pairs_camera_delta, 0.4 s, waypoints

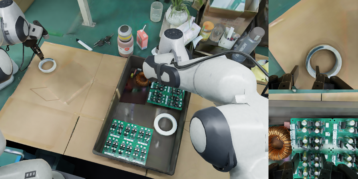R 136 -44 1036, -1 46 89, 97 22 -11, 48. L -533 -193 1122, 0 46 89, 66 67 -35, 38. Camera 974, 0 -46 -89

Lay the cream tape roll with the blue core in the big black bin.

R: position x=-3 y=+10 z=+19 rotation rx=-0.1 ry=+0.4 rz=-0.1 grip=-40 | L: position x=-1 y=+9 z=+29 rotation rx=-0.2 ry=+0.0 rz=-0.1 grip=+1
